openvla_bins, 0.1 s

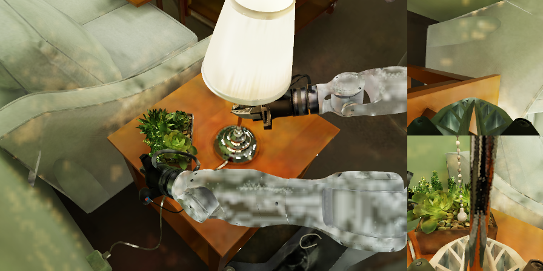R 97 -69 863, -94 11 34, 11 -83 55, 12. L -178 100 877, -62 -9 78, -46 -77 -45, 0. Camera 849, 0 -57 -82

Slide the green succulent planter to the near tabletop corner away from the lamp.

137 132 125 128 128 128 0 133 127 130 128 133 136 0
